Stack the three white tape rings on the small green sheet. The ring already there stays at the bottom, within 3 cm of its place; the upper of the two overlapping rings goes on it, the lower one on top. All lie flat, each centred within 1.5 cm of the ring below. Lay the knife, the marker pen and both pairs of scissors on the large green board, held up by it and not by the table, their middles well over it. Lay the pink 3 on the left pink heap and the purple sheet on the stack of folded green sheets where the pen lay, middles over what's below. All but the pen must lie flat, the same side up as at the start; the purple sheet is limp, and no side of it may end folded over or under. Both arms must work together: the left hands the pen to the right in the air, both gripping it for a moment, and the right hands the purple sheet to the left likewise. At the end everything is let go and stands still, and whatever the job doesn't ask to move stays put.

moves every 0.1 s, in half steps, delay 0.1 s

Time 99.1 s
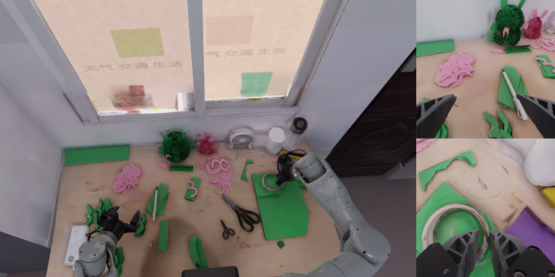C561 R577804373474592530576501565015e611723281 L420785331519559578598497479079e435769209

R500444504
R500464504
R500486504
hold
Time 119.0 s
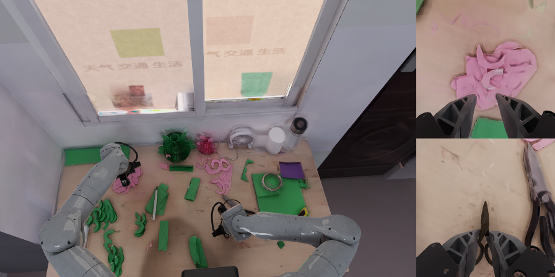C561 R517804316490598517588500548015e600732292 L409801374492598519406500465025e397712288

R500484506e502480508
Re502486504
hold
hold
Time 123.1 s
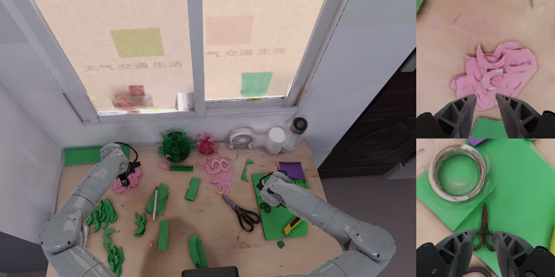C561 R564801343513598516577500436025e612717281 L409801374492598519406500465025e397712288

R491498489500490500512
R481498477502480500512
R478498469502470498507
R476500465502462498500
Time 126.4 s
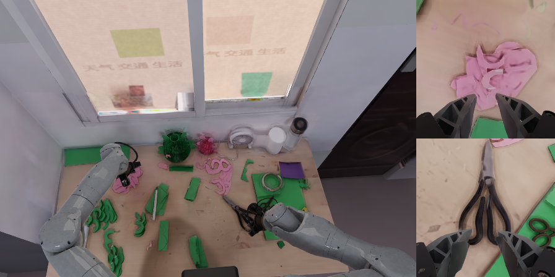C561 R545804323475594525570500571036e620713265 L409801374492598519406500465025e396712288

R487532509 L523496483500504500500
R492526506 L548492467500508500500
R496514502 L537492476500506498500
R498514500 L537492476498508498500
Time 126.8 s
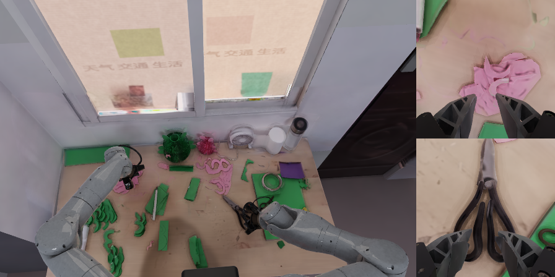C561 R542810325475594524570500571036e618716270 L414800371493598519405500468025e395711286

R498518502 L546490466498510500500
R498514498 L541494474500510500500
R498506498 L535496476500510500500
L540494470500512500500
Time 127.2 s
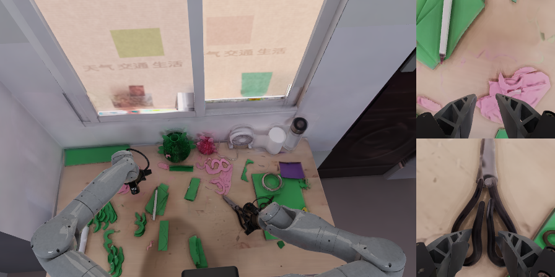C561 R542812325475594524570500571036e617717272 L422799365495598519403500474025e393710284

R498502500500500500463 L546492468498514500500
R498502500500500500463 L542492470498514500500
R498502498500500500476 L537492474500514500500
R500502498500500500476 L533494474500514500500
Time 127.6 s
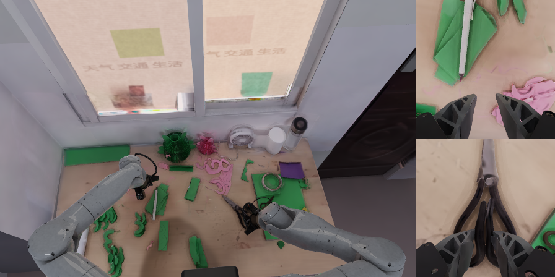C561 R542812325476594524570500571025e617717272 L431797359497598519401500483025e392710283

R500500498500500500476 L529496478498514500500
L525496479498514500500
R500482498 L523496483498514500500
R500466500 L519496487498512500500
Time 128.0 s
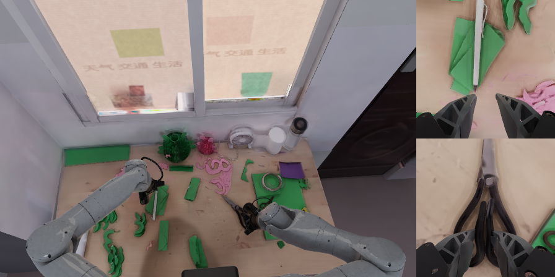C561 R542812324476594524570500571025e617717271 L437796355499598518400500493025e392709282

R498464508 L512498493500508500500
R500468508 L510498495500506500500
R500470506 L508500494
R500472508 L506500496500504500500
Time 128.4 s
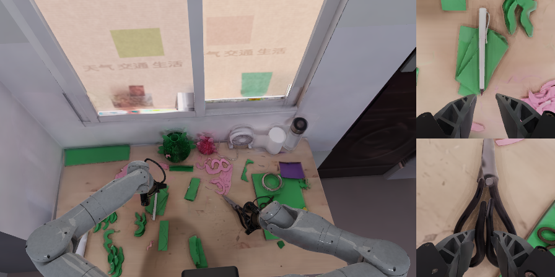C561 R542806324476594523570501571025e618715270 L440796353500598517400500499025e392709282

R500476508 L506500496
R500480506 L504500496
R500484506 L504500496
R500484504e500486502
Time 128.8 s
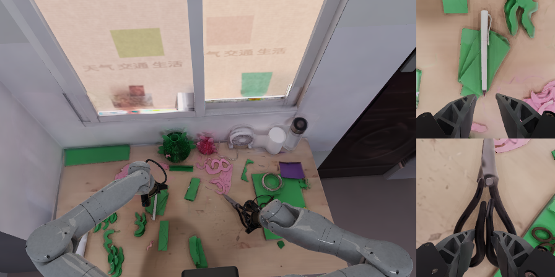C561 R542803324476594523570501571025e618714269 L441796352500598517400500500025e392709282

R500484504e500486502 L502500498
R502482508 L502500498500502500500
R502486506
R500492504
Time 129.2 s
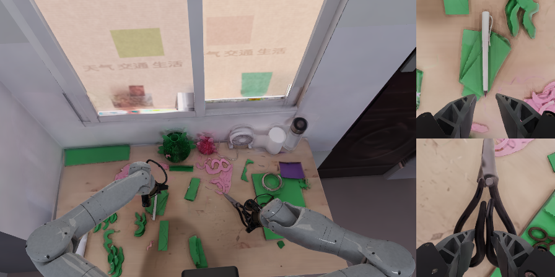C561 R542801324476594524570500571025e619712269 L441796352500598517400500501025e392709282

R498494504
R500496504
R500496504
R500496504
R500496504
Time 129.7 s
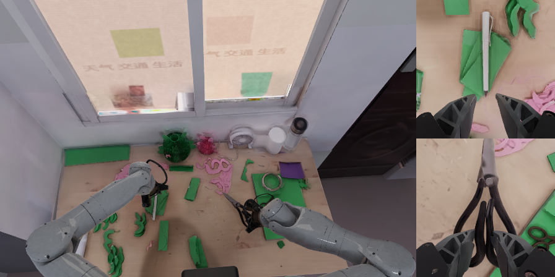C561 R542800324476594524570500571025e619712269 L441796352500598517400500501025e392709282

hold
hold
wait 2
R510500505500490500490
R522500509500480500490
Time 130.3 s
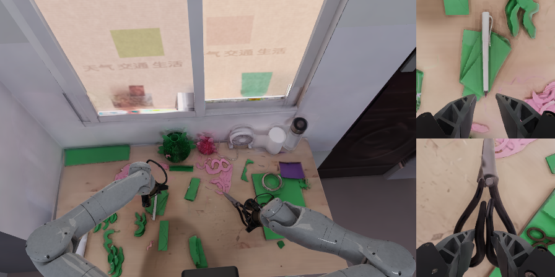C561 R542800325475594524569500573025e619712268 L441796352500598517400500501025e392709282

R537500518500474498490
R545502520500468498490
R547502523500468500490
R547502523500468500490
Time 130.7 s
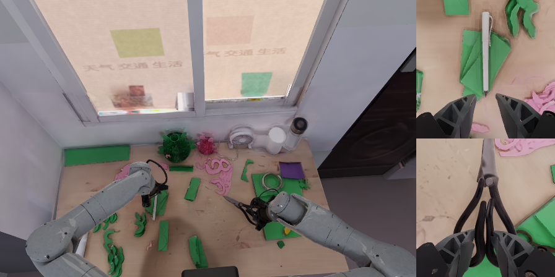C561 R549800328470594517550500587025e620710266 L441796352500598517400500501025e392709282

R547500523500466500490
R547500523500466500490
R547502525500466498490
R545502524500466498490
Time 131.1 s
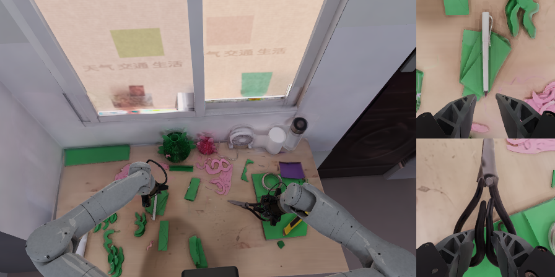C561 R558800332467594509525500597025e620709266 L441796352500598517400500501025e392709282

R545502522500466500490
R545502522500466500490 Le502488504
R545502522500466500490 Le502488504
R545500522500466500490
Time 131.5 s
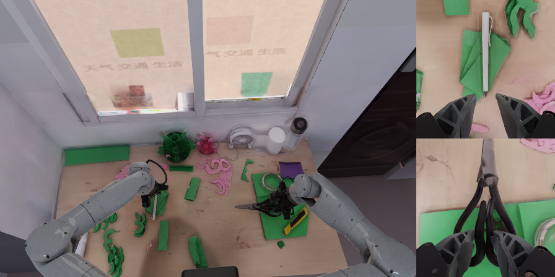C561 R567800336465594499498500600025e618709270 L441796352500598517400500501025e392708282

R547502523500466498490
R545502522500466498490
R543502522500466500490 L500524498
R545502522500466500490 L500548498
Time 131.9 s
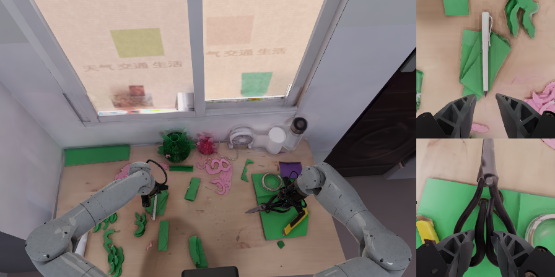C561 R576800340467594490471499596025e616709276 L441796352500598518400500501025e392708283

R545502522500466498490e484514531 L496554494
R545504522500466498490e482514533 L496548496
R539512520498466500490 L496536498
R543520518498466500490 L498528498
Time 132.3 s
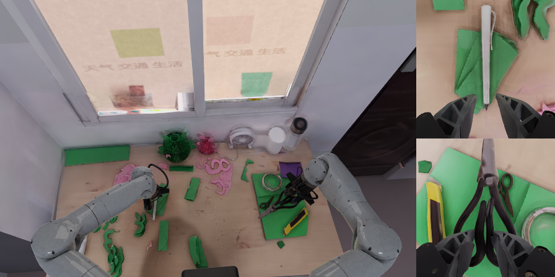C561 R585800345471594482446499584025e613711282 L441805352501598518400500502025e393711284

R529540512498478500490 L498524500
R516560503498492498490 L498524498
R504552496 L496514498
R500534494 L496506500
